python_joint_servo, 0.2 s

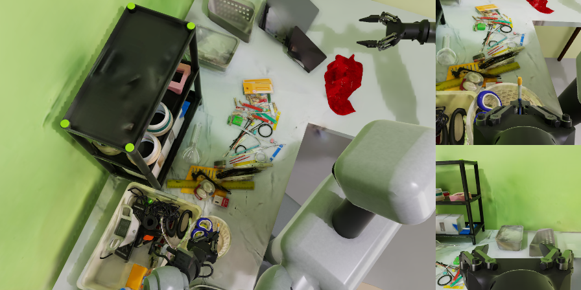R joints 50 -43 -56 91 59 -25 -79, 290 -573 298, 84 46 -27, 48 -88 -2, 89. L joints 50 48 3 -134 -80 -6 49, 225 194 160, 5 -69 -73, -96 -23 16, 5. Camera 150 279 1273, 22 -25 -94, -75 -66 0
right.servo_j([0.870, -0.752, -0.972, 1.589, 1.028, -0.434, -1.372])
right.gripper.move(0.089)
left.servo_j([0.870, 0.837, 0.045, -2.339, -1.400, -0.103, 0.849])
left.gripper.move(0.005)

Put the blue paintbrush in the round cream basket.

left.servo_j([0.902, 0.813, 0.050, -2.340, -1.376, -0.107, 0.818])
left.gripper.move(0.000)
